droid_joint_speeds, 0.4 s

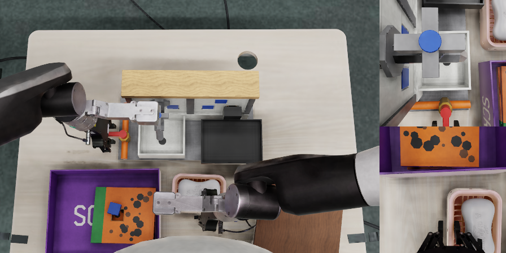R joints 72 30 -127 -107 64 33 -9, 221 -24 36, 2 34 -94, 100 -4 0, 18. L joints -80 38 123 -82 -39 26 -35, 394 177 61, 0 -21 -98, -100 1 0, 28. Camera 145 -1 1092, 25 0 -97, -1 -100 0

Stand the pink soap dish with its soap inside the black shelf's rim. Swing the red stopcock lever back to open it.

[0.00, -0.01, 0.01, 0.01, 0.01, 0.03, 0.00, 1.00, 0.00, 0.00, 0.00, 0.00, 0.00, 0.00, 0.00, 0.96]
